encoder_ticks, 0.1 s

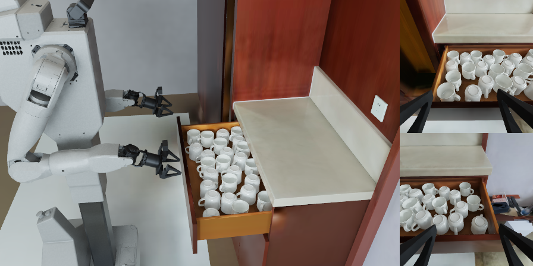R joints 30 -3 -3 125 -4 -27 1, 453 -246 311, 93 0 -36, 0 -100 -1, 89. L joints -32 3 2 -126 4 26 -1, 441 242 310, 93 1 -36, 1 -100 0, 89. Torso joints -42. Base. Camera 416 -1502 1342, 9 82 -56, 99 -10 0
2387,2015,2015,3469,2003,1745,2055,89,1687,2083,2072,617,2092,2338,2041,89,-42,0,0,2048

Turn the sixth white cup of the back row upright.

2387,2015,2015,3469,2003,1745,2055,89,1687,2083,2072,617,2092,2338,2041,89,-42,10,2,2048
